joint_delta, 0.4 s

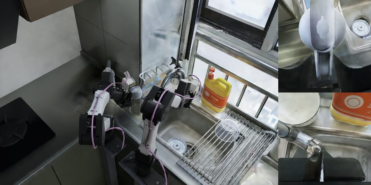R joints 14 101 53 14 6 1, 452 -42 69, 82 10 -56, 14 -99 4, 0. L joints 41 37 25 -38 42 39, 198 176 102, 79 -20 -58, -24 -97 1, 50. Camera -422 -530 1126, 49 50 -71, 71 -70 0

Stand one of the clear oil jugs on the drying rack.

R510502524508487507540 L500501500500498499460
